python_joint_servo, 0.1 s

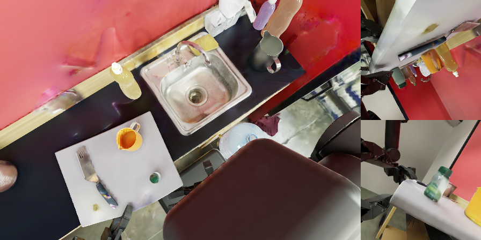R joints 17 -14 56 -61 -52 -24 49, 75 132 9, 33 95 0, 48 -17 -86, 61. L joints 20 36 -16 -50 66 -5 -88, 160 271 7, 51 -86 0, -43 -26 87, 60. Camera 163 19 885, 18 -12 -98, -56 -83 0
right.servo_j([0.290, -0.243, 0.983, -1.061, -0.914, -0.424, 0.849])
right.gripper.move(0.061)
left.servo_j([0.354, 0.624, -0.286, -0.874, 1.147, -0.080, -1.537])
left.gripper.move(0.060)

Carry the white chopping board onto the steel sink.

right.servo_j([0.286, -0.239, 0.983, -1.057, -0.916, -0.422, 0.851])
right.gripper.move(0.060)
left.servo_j([0.351, 0.625, -0.287, -0.878, 1.147, -0.076, -1.536])
left.gripper.move(0.059)
